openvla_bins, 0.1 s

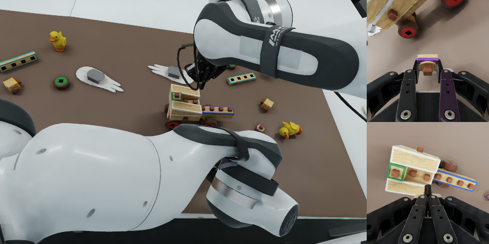R 53 -109 698, -16 52 84, 92 -24 32, 0. L 31 99 738, -50 -26 82, 67 49 56, 31. Camera 714, 16 -52 -84

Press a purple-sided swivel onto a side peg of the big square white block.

123 130 129 129 126 126 0 127 122 128 149 144 114 0
